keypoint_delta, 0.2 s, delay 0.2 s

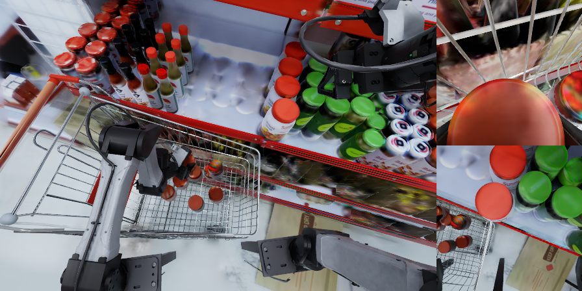R 251 247 252, -5 88 47, 99 -1 12, 98. L -96 787 315, 50 62 60, 81 -8 -58, 63. Camera 562, 5 89 45, 100 -5 0

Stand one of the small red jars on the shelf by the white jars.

L499474504483497518521491492
